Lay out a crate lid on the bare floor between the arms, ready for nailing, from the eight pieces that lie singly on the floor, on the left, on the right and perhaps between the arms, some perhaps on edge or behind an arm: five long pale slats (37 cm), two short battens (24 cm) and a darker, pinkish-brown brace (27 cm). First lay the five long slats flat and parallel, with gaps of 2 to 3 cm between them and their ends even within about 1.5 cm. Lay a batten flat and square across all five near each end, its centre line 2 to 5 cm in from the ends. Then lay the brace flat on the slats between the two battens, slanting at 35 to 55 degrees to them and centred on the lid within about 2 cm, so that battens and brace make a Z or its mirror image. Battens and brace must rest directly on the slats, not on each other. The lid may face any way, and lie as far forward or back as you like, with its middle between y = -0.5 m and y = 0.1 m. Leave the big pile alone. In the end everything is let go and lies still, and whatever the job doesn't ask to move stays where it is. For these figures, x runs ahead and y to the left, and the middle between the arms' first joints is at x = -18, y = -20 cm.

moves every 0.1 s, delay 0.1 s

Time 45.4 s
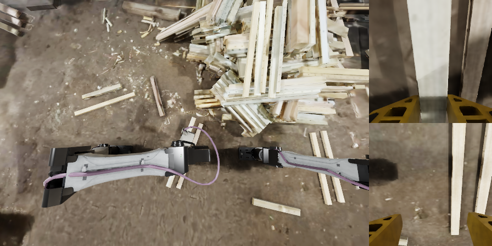C580 R668614223500600496600500501061 L496637238501600503595500469023

R524516490502496500500 L496510499500500504490
R521516492501496500500 L496510499500500503490
R522517492501497500500 L497509499
R519518493 L497508499
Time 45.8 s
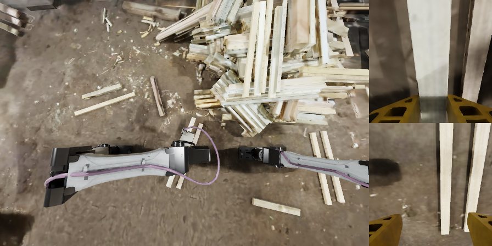C580 R674617219501600496600499504061 L496638238501600503595500469023

R516517495 L496508499500500503490
R514516496 L496508499500500503490
R513515497 L496508499500500503490
R511513498 L496508499500500503490
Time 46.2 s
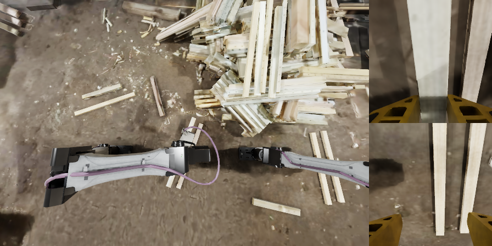C580 R676619217501600496600499504061 L496638238501600503595500469023

R510514498 L496508499500500503490
R509515499 L496508499500500503490
R509517499 L496507499
R507516500 L497504499
